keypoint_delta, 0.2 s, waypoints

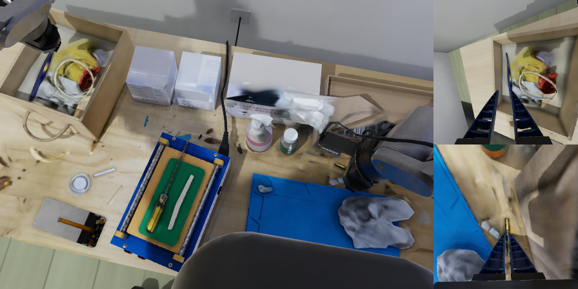R 321 834 212, 1 99 10, 46 -10 88, 7. L -392 669 451, -32 89 31, 87 41 -27, 25. Camera 848, 0 95 32, 100 0 0

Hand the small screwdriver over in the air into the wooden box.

R500490499502500506496501495 L500500500504502499496498501
